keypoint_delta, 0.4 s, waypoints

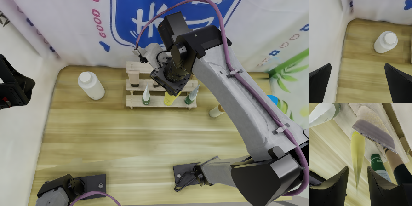R 90 493 216, -18 97 14, 56 -1 83, 31. L -310 348 157, -8 55 83, 99 -1 10, 87. Camera 663, 6 95 31, 100 -6 0

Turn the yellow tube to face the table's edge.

R503507498504500501497501491
